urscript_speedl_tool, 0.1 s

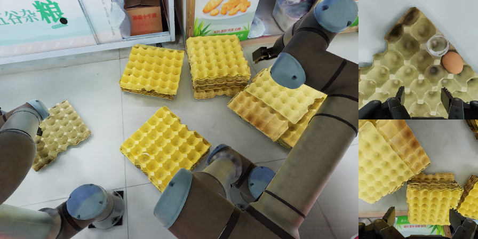R 303 539 544, -4 88 48, -100 1 -10, 88. L -674 851 421, 2 98 20, -100 0 7, 62. Camera 962, -1 87 50, 100 1 0

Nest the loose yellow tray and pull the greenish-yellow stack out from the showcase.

speedl(in_tool([-0.052, 0.035, -0.041, 0.02, 0.11, 0.17]), a=5) # right
rq_move(0) # right
speedl(in_tool([0.000, 0.000, 0.000, 0.00, 0.00, 0.00]), a=5) # left
rq_move(74) # left
